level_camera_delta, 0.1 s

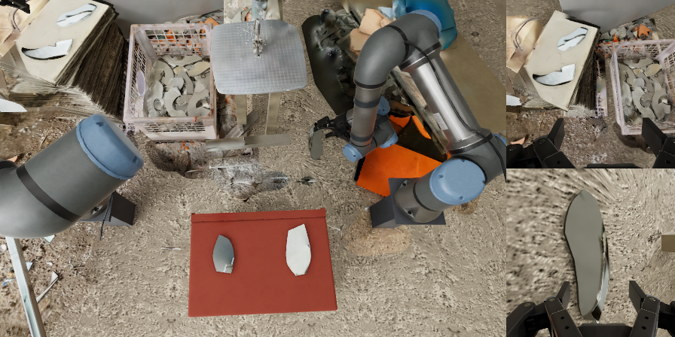R 327 1199 640, -56 83 5, -82 -56 14, 72. L -598 545 633, 0 89 47, 100 1 -1, 88. Camera 656, 1 93 36, 100 -1 0

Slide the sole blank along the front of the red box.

R497500496486494484515
